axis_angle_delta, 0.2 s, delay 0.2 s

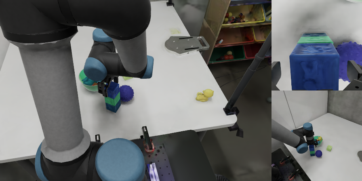R 433 -4 142, 0 0 -100, 79 -61 1, 85. Camera -199 4 864, 63 -12 -76, -19 -98 0

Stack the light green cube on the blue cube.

position: 0.5 -0.3 4.2; rotation: 0.04 0.12 -0.99 1.1; gripper: 8.5
